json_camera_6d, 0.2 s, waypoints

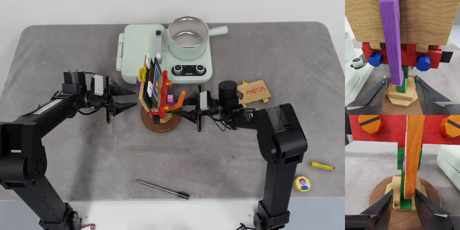R 19 -22 899, -98 4 19, 4 -92 40, 29. L -133 -55 831, 98 -3 21, 12 90 -43, 36. Camera 873, 0 -42 -91
{"right": {"position": [0.019, -0.022, 0.899], "rotation": [-0.194, -0.396, -0.897, 0.040, -0.917, 0.397], "gripper": 0.029}, "left": {"position": [-0.133, -0.055, 0.831], "rotation": [0.173, -0.441, -0.881, 0.119, 0.897, -0.425], "gripper": 0.036}}

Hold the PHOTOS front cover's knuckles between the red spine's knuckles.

{"right": {"position": [0.012, -0.028, 0.906], "rotation": [-0.213, -0.395, -0.894, 0.082, -0.919, 0.386], "gripper": 0.029}, "left": {"position": [-0.133, -0.055, 0.830], "rotation": [0.174, -0.440, -0.881, 0.119, 0.897, -0.425], "gripper": 0.036}}
